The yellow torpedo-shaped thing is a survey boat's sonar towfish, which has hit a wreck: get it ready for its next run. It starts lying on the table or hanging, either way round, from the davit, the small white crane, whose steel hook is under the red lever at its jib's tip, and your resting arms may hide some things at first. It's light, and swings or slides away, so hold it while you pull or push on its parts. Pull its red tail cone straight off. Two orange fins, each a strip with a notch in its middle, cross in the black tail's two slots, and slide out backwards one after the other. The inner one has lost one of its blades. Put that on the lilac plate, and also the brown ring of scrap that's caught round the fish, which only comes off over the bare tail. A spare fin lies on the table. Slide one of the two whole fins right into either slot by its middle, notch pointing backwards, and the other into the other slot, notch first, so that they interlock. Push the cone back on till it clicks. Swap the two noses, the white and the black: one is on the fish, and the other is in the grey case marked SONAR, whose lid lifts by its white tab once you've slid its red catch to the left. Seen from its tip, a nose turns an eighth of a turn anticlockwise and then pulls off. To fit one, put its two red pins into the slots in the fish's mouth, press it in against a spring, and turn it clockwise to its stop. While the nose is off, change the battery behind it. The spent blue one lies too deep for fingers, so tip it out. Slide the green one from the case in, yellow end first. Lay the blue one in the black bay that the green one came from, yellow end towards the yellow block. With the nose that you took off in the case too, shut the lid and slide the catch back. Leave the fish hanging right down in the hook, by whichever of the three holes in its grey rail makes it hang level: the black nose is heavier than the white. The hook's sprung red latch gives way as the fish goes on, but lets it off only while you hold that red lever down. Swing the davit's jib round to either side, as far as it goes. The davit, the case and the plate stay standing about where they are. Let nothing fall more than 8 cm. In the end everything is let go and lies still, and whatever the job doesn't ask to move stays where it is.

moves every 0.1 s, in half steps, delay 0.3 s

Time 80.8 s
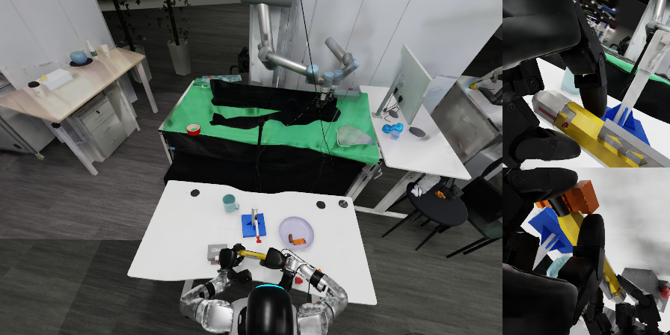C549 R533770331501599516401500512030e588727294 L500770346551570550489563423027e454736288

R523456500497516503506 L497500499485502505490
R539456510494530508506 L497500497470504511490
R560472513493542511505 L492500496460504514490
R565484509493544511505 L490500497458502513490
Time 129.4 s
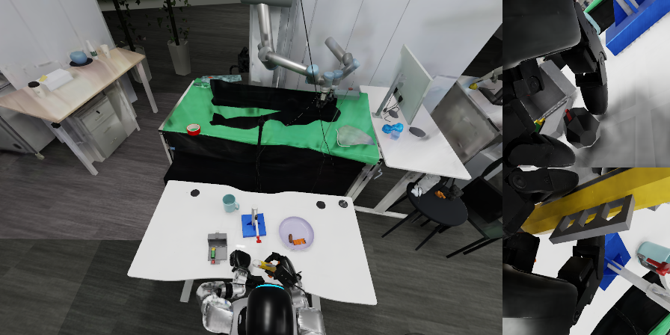C549 R527753327409541505499485599027e565748259 L494789338453587514456491410038e468740298

L509494507504502499505
L508494506504502499505
L504494505504500499505
L499494504504500499505
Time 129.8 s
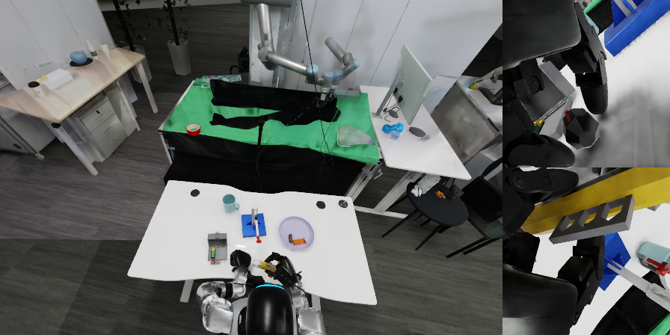C549 R527753327409541505499485599027e565748259 L494789338453587514456491411039e468740298

L499496503
hold
hold
hold
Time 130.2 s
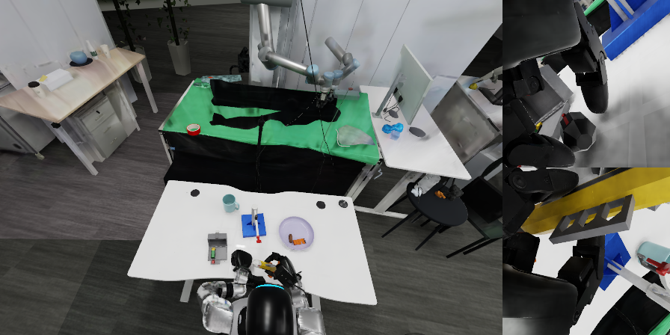C549 R527753327409541505499485599027e565748259 L496788339454588516454492411040e468740298

hold
L508484497
L514468493
L516462486495506487508
L512466479488510472508
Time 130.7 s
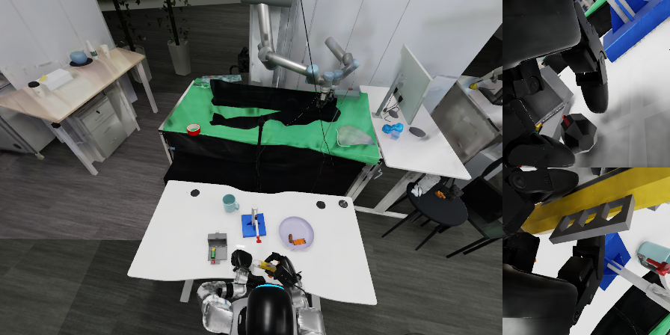C549 R527753327409541505499485599027e565748259 L496788339455588516455493411040e468740298

L508466480484514461507
L515464482480514456506
L517464483480514454505
L518464485482516453505
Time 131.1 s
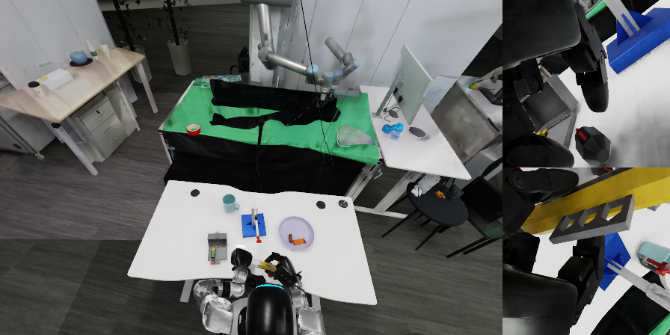C549 R527753327409541505499485599027e565748259 L497781337465593515451496413042e462737298

L517464488482516453505
L515462488482516453500
L518460490479514452500
L515460488479514452500
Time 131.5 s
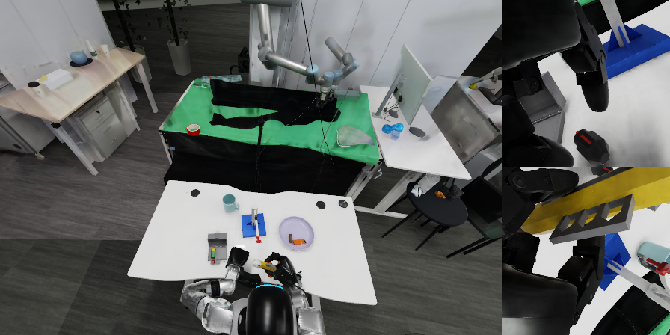C549 R527753327409541505499485599027e565748259 L497776335487599508445499417043e454733294

L516460490479514452500
L514460491480516454500
L513460493480514454500
L510460492480514454500
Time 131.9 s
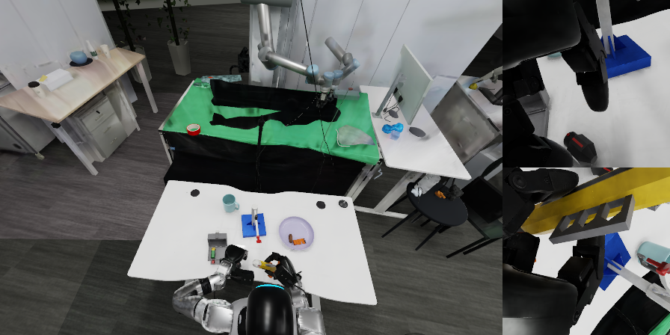C549 R527753327409541505499485599027e565748259 L498770333512599497439505421044e448728290

L510460492480514454500
L509458495480514454500
L509458495478514455500
L507456495478514455500
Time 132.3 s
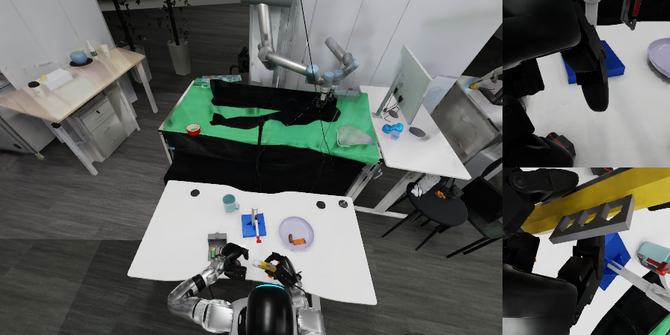C549 R527753327409541505499485599027e565748259 L500764332535593485434513426044e445725289

L509452497480514454500
L510450499479514452500
L510450499479514452500
L509450501480514454500
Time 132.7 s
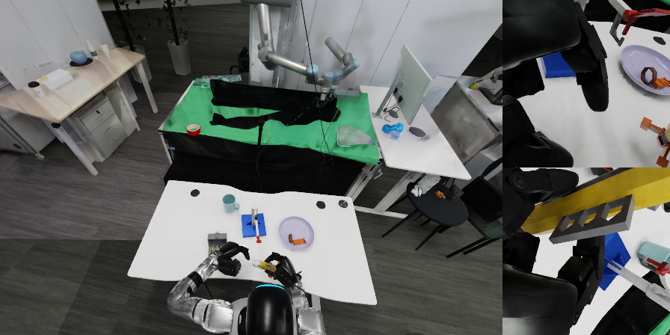C549 R527753327409541505499485599027e565748259 L501758330555577468431520431044e446725289

L509448501482514453500
L509446501482512453500
L509444501482512453500
L508444504482512453500
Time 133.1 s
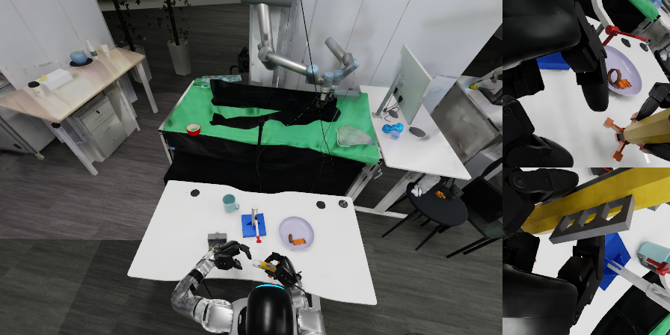C549 R527753327409541505499485599027e565748259 L503752329566560455430528434044e448728291

L510444503482514453500
L508444504482514453500
L510442503484514453500
L510442503484512453500
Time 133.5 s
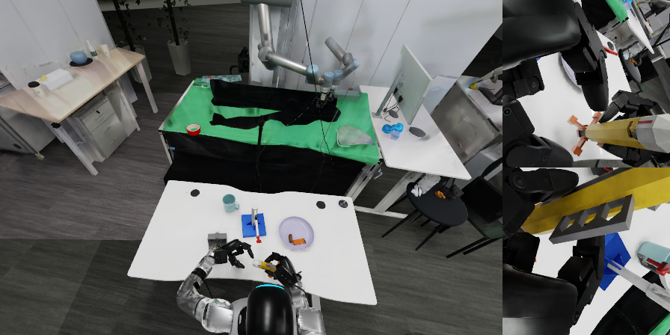C549 R527753327409541505499485599027e565748259 L506745328573538443432537437044e451731293

L504458505488508466500
L498474505493502481500
L494486506497498491500
L496488506500498494500
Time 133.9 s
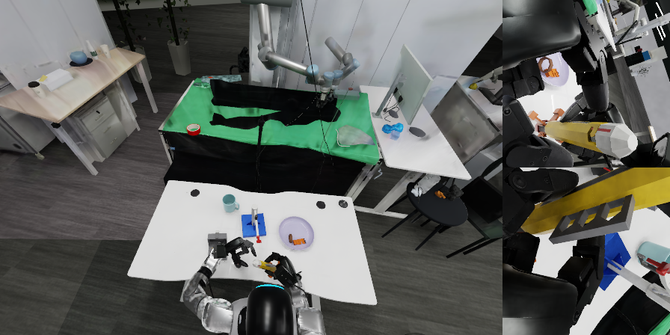C549 R527753327409541505499485599027e565748259 L508738328573514434436546439044e456734295

L496488506500498494500
L496488506500498494500
L496490506
L497494503
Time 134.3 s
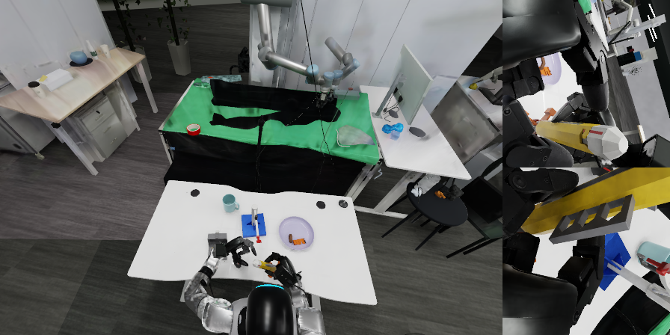C549 R527753327409541505499485599027e565748259 L508737328573510433437547439044e456734296

L498496501
hold
hold
hold
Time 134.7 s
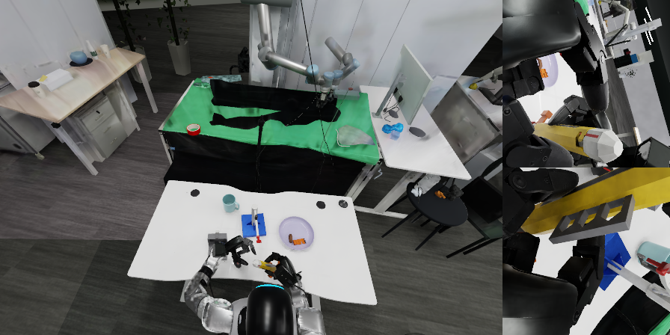C549 R527753327409541505499485599027e565748259 L508735329574508433439549438044e456734296

hold
L509496490499496503500
L517492483500492506500
L524494477499494509500
L521500480499498509500
L519504483
L516508484
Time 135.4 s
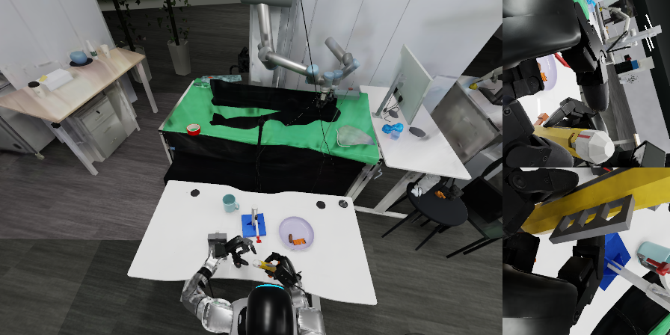C549 R527753327409541505499485599027e565748259 L509733328577509436441549436044e455734294

L517510483
L516510484
L512510487
L512508487
